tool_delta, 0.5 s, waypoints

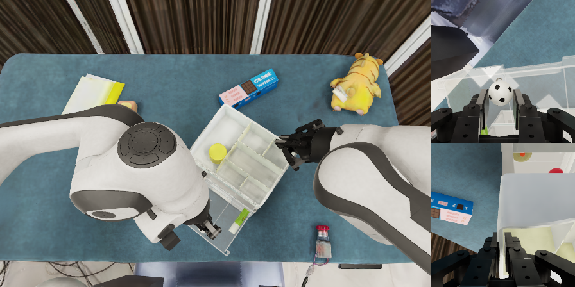R 153 603 229, -51 77 37, -59 0 -81, 5. L -31 636 51, 17 96 -21, -66 27 70, 23. Camera 845, -1 94 35, 100 1 0

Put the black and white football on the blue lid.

R502496499502501502495 L504572443492498511477
